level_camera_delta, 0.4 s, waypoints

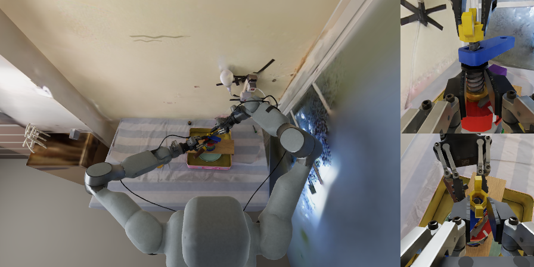R 50 1029 487, -69 70 -18, -26 0 97, 21. L 42 1080 483, 89 17 42, 42 0 -91, 20. Camera 1293, -1 90 43, 100 1 0

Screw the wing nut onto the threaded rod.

R501500498500522500486 L500500500500500500485
